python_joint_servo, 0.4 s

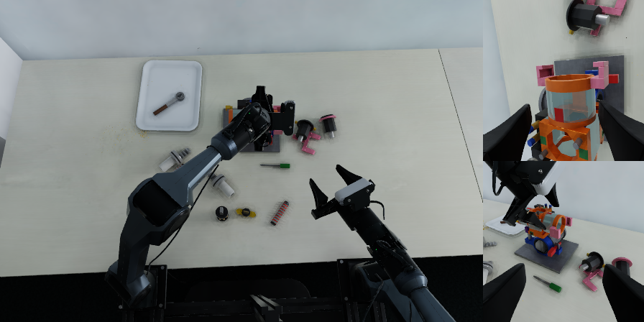R joints 15 47 -6 -36 -26 33, 232 -183 204, 87 41 -26, 43 -90 0, 73. L joints -45 119 -101 14 46 46, 419 -47 164, 48 -28 -83, -86 5 -51, 73. Camera -5 42 993, 34 -2 -94, -3 -100 1
right.servo_j([0.269, 0.816, -0.104, -0.622, -0.458, 0.575])
right.gripper.move(0.073)
left.servo_j([-0.793, 2.070, -1.771, 0.243, 0.796, 0.805])
left.gripper.move(0.073)

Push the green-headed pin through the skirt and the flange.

left.servo_j([-0.809, 2.021, -1.744, 0.238, 0.837, 0.796])
